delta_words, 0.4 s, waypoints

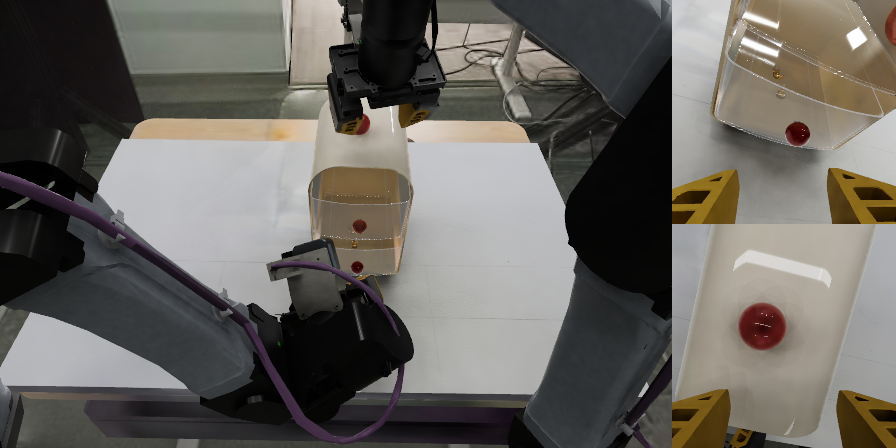R 48 307 449, -2 95 31, 98 -4 19, 50. L 12 491 348, 18 37 91, 90 -43 -1, 41. Camera 559, 0 73 68, 100 0 0

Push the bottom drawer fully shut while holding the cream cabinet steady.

R left 2 up 30 away 6 tipaway 6 tipleft 3 open 1 L right 4 up 1 near 14 tipnear 2 cw 3 open 1
